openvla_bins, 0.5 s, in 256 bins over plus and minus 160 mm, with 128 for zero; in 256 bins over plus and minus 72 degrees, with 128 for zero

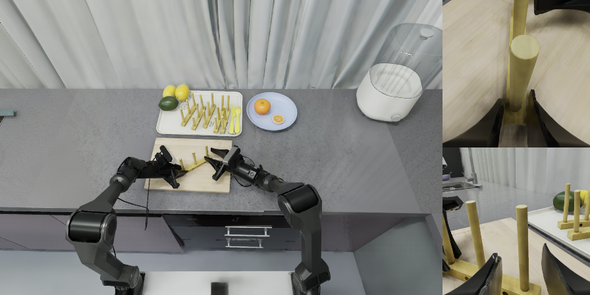R -42 28 1034, -85 -39 35, 53 -71 47, 34. L -150 89 1038, 61 8 79, 53 70 -48, 18. Camera 942, -3 -56 -83

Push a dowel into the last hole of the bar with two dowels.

185 142 89 115 148 132 89 128 127 125 128 128 128 0
